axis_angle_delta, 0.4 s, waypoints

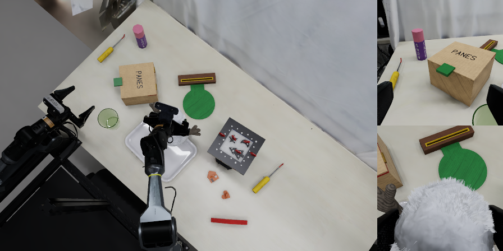R 348 -1 195, 55 23 -80, 41 -91 2, 90. L 178 301 190, 96 0 -27, -3 -99 -10, 100. Camera 170 -243 1273, 18 16 -97, 67 -74 0

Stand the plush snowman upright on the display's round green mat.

right position: 5.7 1.1 2.0; rotation: 0.13 -0.22 0.97 11.3; gripper: 5.0
